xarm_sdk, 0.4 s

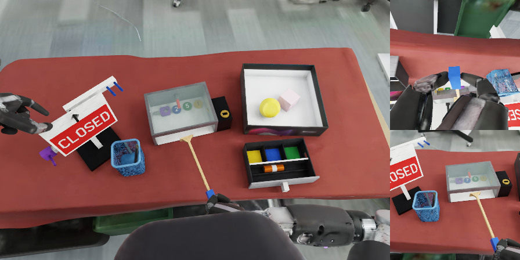R 216 -77 79, 61 19 -77, -16 98 12, 18, tips 19 17 141, 20 61 144, 4 36 88, -12 31 84, -31 31 83. L 438 285 266, 14 -64 -75, 92 37 -14, 30, tips 14 17 140, 13 71 146, 15 37 84, 30 31 80, 47 27 75. Camera 98 -6 766, 46 -7 -89, -16 -99 -1
right.set_servo_cartesian([215.6, -76.9, 78.7, 171.2, 38.9, -176.5])
right.set_gripper_position(148)
right.move_thumb(19.1, 16.9, 140.8)
right.move_index(20.1, 61.0, 144.1)
right.move_middle(4.3, 36.2, 87.6)
right.move_ring(-12.2, 30.8, 84.1)
right.move_little(-30.7, 30.5, 82.9)
left.set_servo_cartesian([438.1, 285.1, 266.5, -169.6, 40.2, 118.5])
left.set_gripper_position(250)
left.move_thumb(13.6, 16.9, 140.4)
left.move_index(12.8, 71.0, 146.0)
left.move_middle(14.5, 37.0, 84.0)
left.move_ring(29.7, 30.7, 80.0)
left.move_little(46.7, 27.0, 75.1)

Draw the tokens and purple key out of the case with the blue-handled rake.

right.set_servo_cartesian([243.5, -116.1, 46.2, 179.9, 32.4, -180.0])
right.set_gripper_position(0)
right.move_thumb(19.0, 16.8, 140.8)
right.move_index(20.1, 60.8, 144.1)
left.set_servo_cartesian([438.0, 285.1, 266.3, -169.6, 40.2, 118.5])
left.set_gripper_position(287)
left.move_thumb(13.6, 17.3, 140.4)
